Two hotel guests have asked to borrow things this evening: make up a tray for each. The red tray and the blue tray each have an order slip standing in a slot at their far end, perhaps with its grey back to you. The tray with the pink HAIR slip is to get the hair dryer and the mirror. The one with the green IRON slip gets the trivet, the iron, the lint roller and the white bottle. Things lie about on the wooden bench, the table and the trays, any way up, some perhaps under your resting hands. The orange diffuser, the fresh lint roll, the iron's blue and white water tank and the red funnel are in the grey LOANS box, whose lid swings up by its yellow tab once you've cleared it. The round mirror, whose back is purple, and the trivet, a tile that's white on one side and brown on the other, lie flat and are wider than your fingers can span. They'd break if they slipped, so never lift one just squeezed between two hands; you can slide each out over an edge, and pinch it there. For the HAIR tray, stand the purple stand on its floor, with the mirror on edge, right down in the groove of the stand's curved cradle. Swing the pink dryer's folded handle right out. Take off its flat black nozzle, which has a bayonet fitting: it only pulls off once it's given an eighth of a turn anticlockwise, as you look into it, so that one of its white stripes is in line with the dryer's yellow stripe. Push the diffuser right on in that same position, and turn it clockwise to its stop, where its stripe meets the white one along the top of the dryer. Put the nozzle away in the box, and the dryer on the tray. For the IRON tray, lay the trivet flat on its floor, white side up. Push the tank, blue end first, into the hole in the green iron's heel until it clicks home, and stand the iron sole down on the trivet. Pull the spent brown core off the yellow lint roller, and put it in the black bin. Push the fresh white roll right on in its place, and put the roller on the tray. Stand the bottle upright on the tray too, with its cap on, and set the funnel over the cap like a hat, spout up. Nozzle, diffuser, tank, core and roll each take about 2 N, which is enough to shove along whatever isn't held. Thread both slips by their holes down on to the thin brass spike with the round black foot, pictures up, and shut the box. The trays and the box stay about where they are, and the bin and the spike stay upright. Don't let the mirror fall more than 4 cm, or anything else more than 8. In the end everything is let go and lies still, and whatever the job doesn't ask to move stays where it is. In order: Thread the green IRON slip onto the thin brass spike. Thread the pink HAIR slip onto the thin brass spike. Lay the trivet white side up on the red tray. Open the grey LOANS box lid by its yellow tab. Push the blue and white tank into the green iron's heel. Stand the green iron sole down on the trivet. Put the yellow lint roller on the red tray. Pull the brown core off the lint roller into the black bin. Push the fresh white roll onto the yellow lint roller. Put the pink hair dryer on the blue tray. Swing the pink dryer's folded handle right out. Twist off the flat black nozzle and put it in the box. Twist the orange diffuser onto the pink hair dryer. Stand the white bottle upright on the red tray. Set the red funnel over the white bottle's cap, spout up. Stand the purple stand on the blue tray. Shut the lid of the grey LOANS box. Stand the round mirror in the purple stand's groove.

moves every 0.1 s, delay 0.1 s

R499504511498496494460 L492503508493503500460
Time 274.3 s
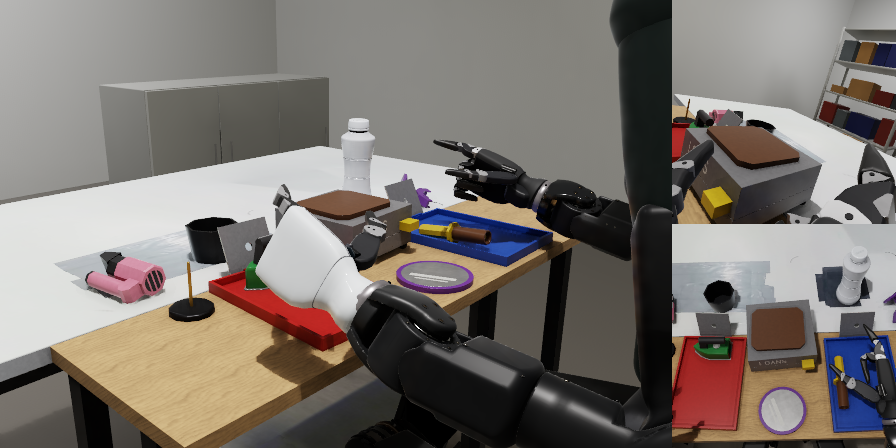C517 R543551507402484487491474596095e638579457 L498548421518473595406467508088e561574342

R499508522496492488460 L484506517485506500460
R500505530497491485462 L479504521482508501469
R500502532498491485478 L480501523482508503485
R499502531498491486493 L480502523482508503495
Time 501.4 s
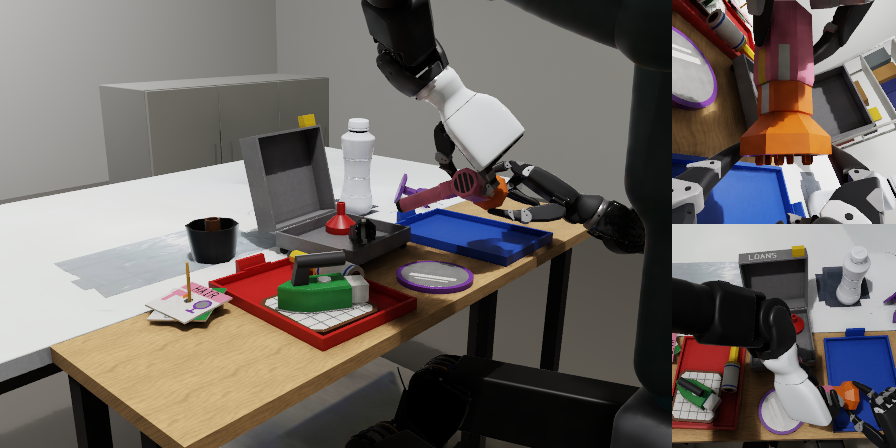C517 R559563492401514495485414549054e670564486 L549555478509587548571528435041e510469433

R500498495 L502499500
R499498495 L502499501
R499497495 L502499501
R499497495 L502499501
R499498495 L502499501
R499497495 L502499501
R499497495 L502499501
R500498495498498497490 L502500501502501502490
R500498496495497494490 L502500501504502505490
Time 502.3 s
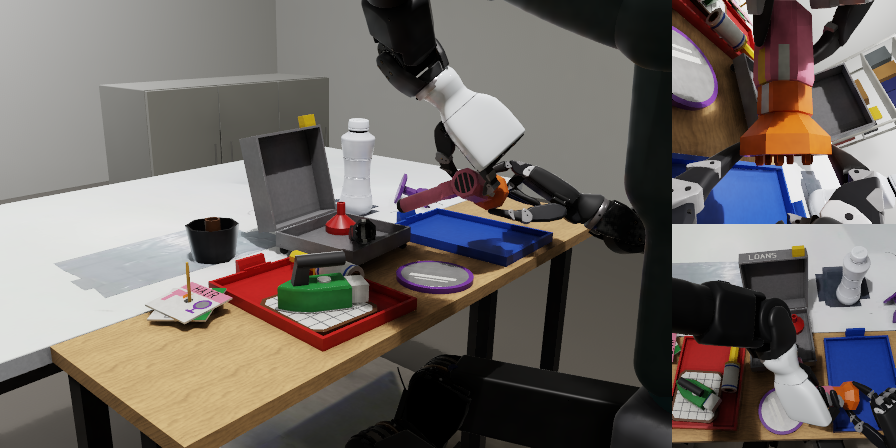C517 R559563492401516495484415550054e671564486 L549555478508587548571529435041e511469433

R501496496494496494490 L503499500505503506490
R501494496495495494490 L503498501505504506490
R501495497495495494490 L502498501505504507490
R501494498496496494490 L502499502505503507490
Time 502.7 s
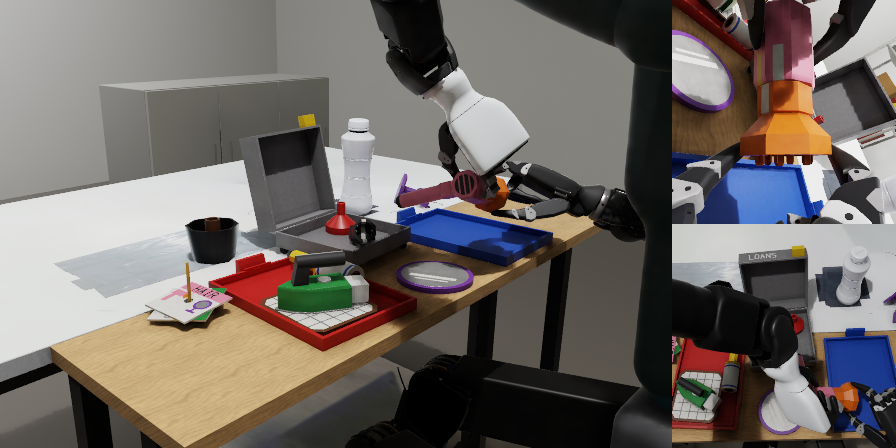C517 R560563492404525489473422556054e673562488 L549556478504585552566537435041e512467433

R501494498496496494490 L501499501505503507490
R500495498495496494490 L501499501505503507490
R500494498495496494490e502497503 L500499501505503507490
R499494498495496494490e501498502 L500498502505503507490
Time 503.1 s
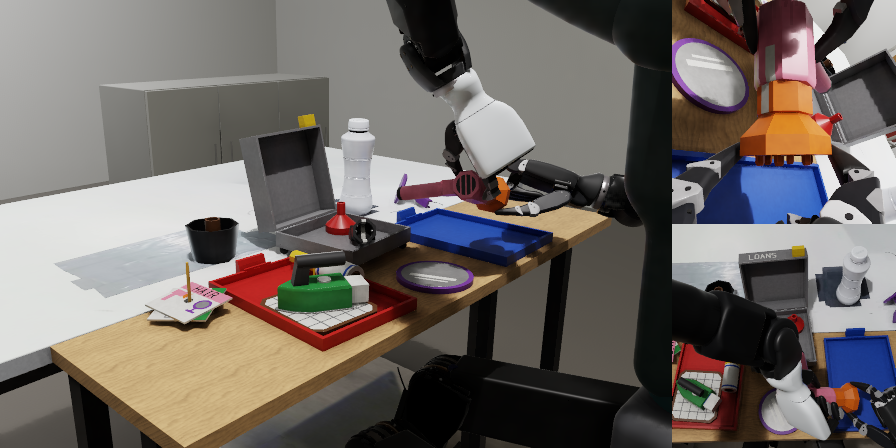C517 R560564492408534483463430560054e674559492 L550556478498582557560547435041e515464434

R500494498494496494490 L500498502505503507490
R500495497494496494490 L500499501505504507490
R500494499495496494490 L500499502506504508490
R499494499495496494490 L500499502505503508490
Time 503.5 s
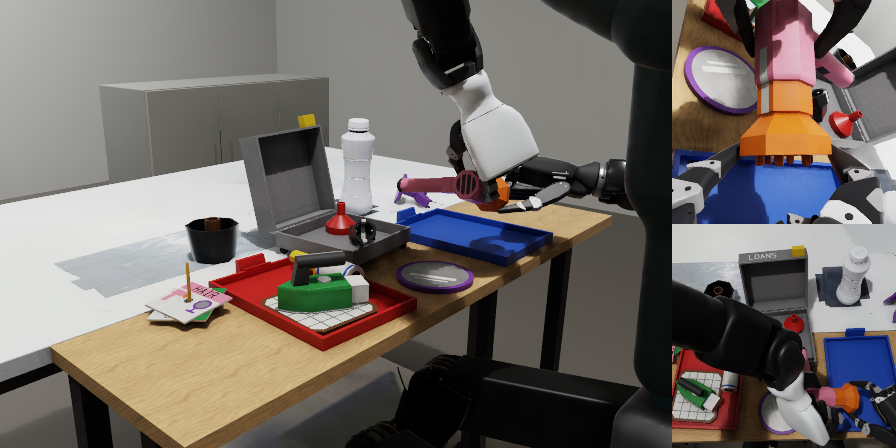C517 R560564492413542476453440565054e675557494 L550556478493578562553555436041e518461435

R499494499498497497490e498500501 L499499502503502505490
R499493498e499504496 L498500501502502503490
R499495495 L497500501
R499495495 L497500500
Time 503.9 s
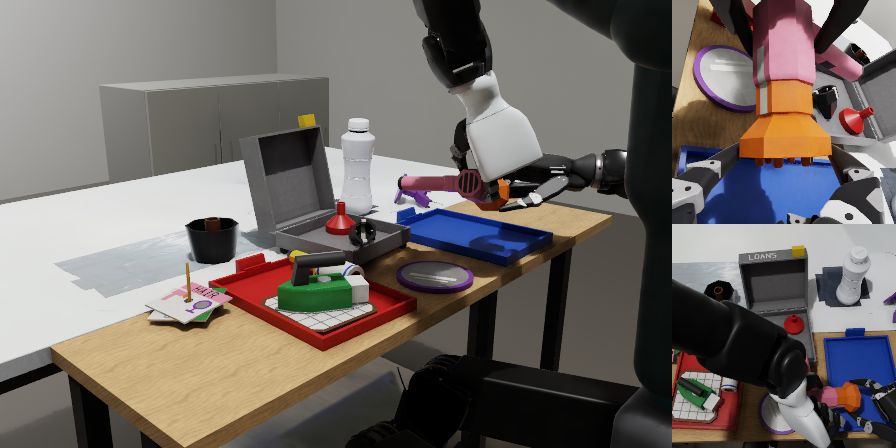C517 R560564492416547473448444565054e674556495 L551555478491576565550560437041e520460435

R499495495 L497500501
R499495495 L497500501
R499496496 L498501501
R500496496 L498501501
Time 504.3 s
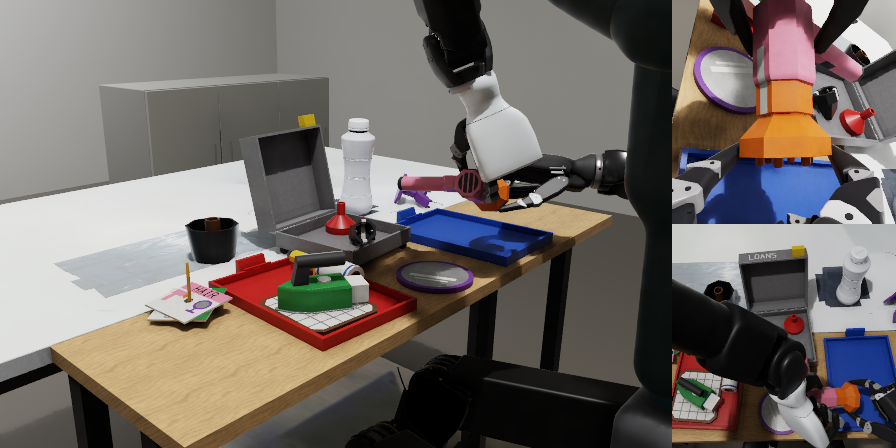C517 R560564492416546472448445565054e674556495 L551555478492576565549560437041e520459435

R500496496 L498500501
R500497497 L498500501
R499497497 L498500501
R499497498 L498500501
R499497498 L496497499499499499527
R499497498 L495494497498498497527
R499498499 L495495498499498498518
